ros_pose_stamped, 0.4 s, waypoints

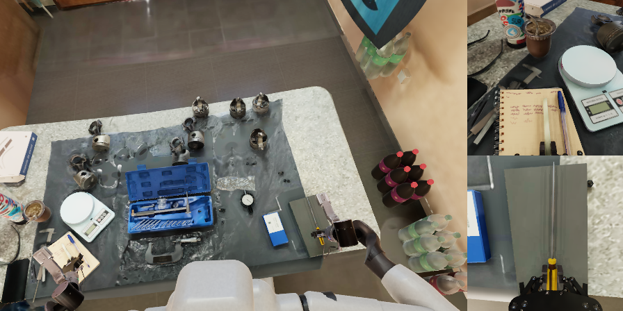R 256 -392 69, 22 3 -97, 11 -99 -1, 15. L 252 611 42, 57 41 -71, 58 -81 0, 9. Camera 43 -41 1264, 45 -3 -89, -10 -99 -2
right_pose: {position: {x: 0.2557, y: -0.3916, z: 0.0686}, orientation: {x: -0.992, y: -0.053, z: -0.113, w: 0.010}}
right_gripper: {position: 0.0150}
left_pose: {position: {x: 0.2525, y: 0.6112, z: 0.0418}, orientation: {x: -0.881, y: -0.281, z: -0.362, w: 0.118}}
left_gripper: {position: 0.0093}

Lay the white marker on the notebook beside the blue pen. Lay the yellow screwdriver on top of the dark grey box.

right_pose: {position: {x: 0.2535, y: -0.4045, z: 0.0668}, orientation: {x: -0.992, y: -0.053, z: -0.113, w: 0.008}}
right_gripper: {position: 0.0000}
left_pose: {position: {x: 0.2526, y: 0.6109, z: 0.0418}, orientation: {x: -0.880, y: -0.282, z: -0.362, w: 0.119}}
left_gripper: {position: 0.0001}
